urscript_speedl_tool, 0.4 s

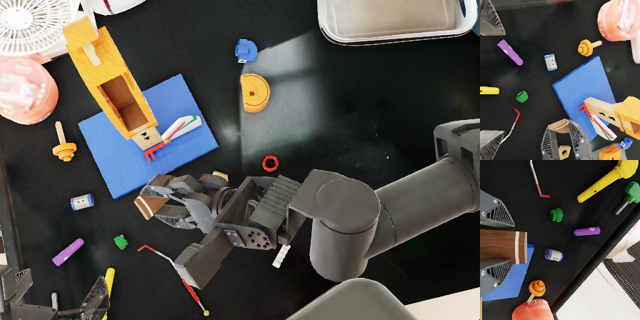R -138 862 95, -74 66 13, -43 -60 67, 42. L -248 811 -20, 16 82 55, 99 -13 -9, 108. Camera 928, 0 98 18, 100 0 0

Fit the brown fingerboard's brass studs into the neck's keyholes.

speedl(in_tool([-0.012, 0.016, -0.004, -0.48, 0.09, 0.47]), a=5) # right
rq_move(255) # right
speedl(in_tool([0.000, 0.000, 0.000, 0.00, 0.00, 0.00]), a=5) # left
rq_move(0) # left
